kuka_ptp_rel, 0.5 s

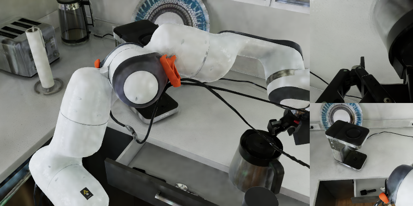R joints -48 25 -35 -94 39 111 -105, 642 222 181, -2 35 -94, -99 -13 -3, 56. Camera 193 -501 909, 4 78 -63, 100 -5 0

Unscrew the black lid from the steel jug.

PTP_REL {A1 0.05, A2 0.71, A3 0.42, A4 1.48, A5 -2.01, A6 -1.05, A7 -2.44}
GRIP(56.0)
